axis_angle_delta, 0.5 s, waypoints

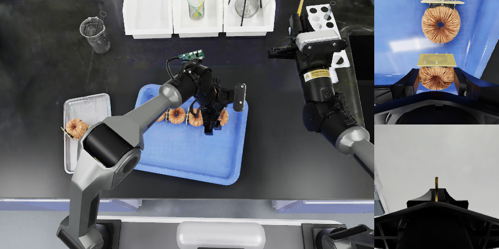R 453 -196 317, 99 12 8, -12 99 2, 4. L 338 -27 60, -3 -26 -97, 99 -12 1, 53. Camera 2 4 856, 36 7 -93, 2 -100 -7

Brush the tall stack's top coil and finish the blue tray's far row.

right rotation: -0.43 -0.69 0.58 0.3; gripper: 0.0
left position: 0.1 0.5 -2.6; rotation: 0.88 -0.05 -0.47 3.5; gripper: 1.2
